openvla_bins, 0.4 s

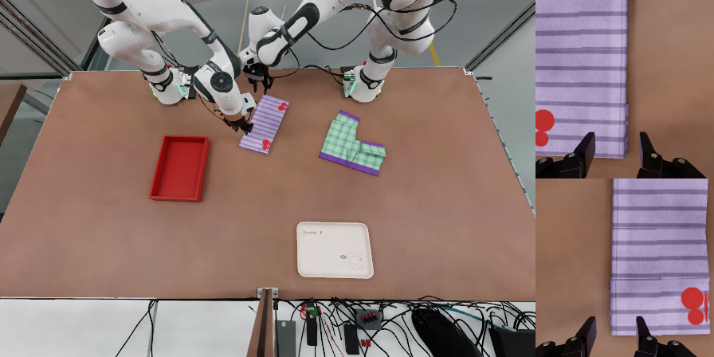R -122 -225 981, 6 21 98, 94 31 -13, 46. L -37 -447 1059, -3 45 89, -94 -32 13, 49. Camera 939, -2 -33 -94

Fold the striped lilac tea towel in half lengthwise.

126 131 144 128 129 129 132 129 132 144 128 128 129 140
